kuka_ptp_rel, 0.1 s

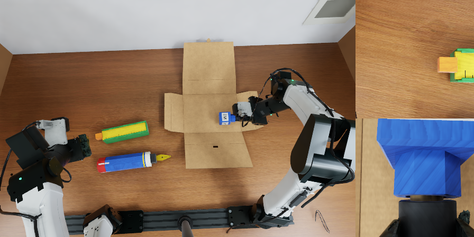R joints -13 115 77 -56 -32 -105, 357 -237 58, 6 52 -85, 100 0 7, 25. L joints 29 58 48 -46 11 15, 248 350 171, 56 11 -82, 19 -98 0, 82. Camera 68 20 797, 37 -1 -93, -4 -100 -1

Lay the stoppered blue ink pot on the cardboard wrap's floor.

R: PTP_REL {A1 0.00, A2 0.32, A3 -0.24, A4 0.64, A5 -0.08, A6 -0.01}
R: GRIP(14.7)
L: GRIP(82.1)
